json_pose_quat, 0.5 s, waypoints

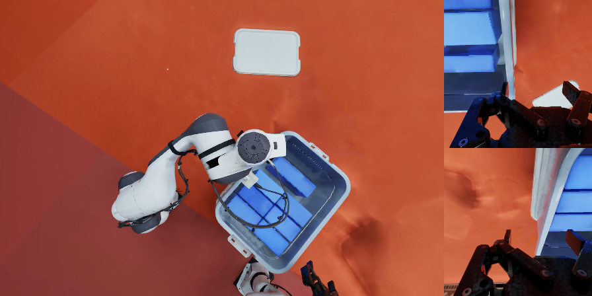R 284 -293 649, 47 -3 -88, 6 100 0, 88. L 491 148 648, 24 -2 -97, 6 100 0, 88. Camera 310 164 1394, 13 10 -99, 63 -77 0
{"right": {"position": [0.284, -0.293, 0.649], "rotation": [0.244, 0.030, 0.969, -0.007], "gripper": 0.088}, "left": {"position": [0.491, 0.148, 0.648], "rotation": [0.123, 0.030, 0.992, -0.006], "gripper": 0.088}}

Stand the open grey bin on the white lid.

{"done": true}
